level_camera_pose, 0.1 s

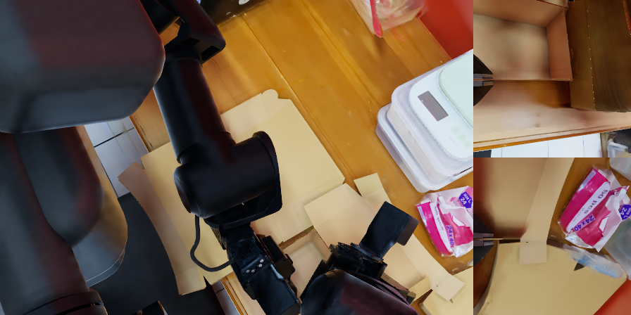R 267 905 85, 67 74 -4, 57 -54 -62, 2. L 81 928 90, 44 82 -36, -82 19 -54, 2. Camera 966, 0 94 34, 100 0 0
R567726271567574496557446438002 L520732272544582464418519446002

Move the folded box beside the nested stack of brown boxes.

R567726271567574496557446438018 L520732272543582464418519446018
